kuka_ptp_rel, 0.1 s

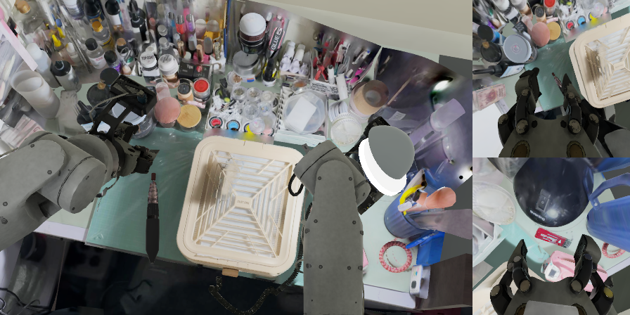R joints -60 -108 90 -72 -115 49 72, 491 -187 33, 28 -31 -91, -68 -73 4, 96. L joints 38 -35 -28 -106 24 22 -54, 467 208 150, 46 -20 -86, -39 -92 1, 41. Camera 197 3 1027, 30 4 -95, 14 -99 0

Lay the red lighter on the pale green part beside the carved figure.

R: PTP_REL {A1 -0.41, A2 -0.19, A3 0.61, A4 -0.33, A5 1.18, A6 0.95, A7 -1.50}
R: GRIP(97.6)
L: GRIP(41.7)
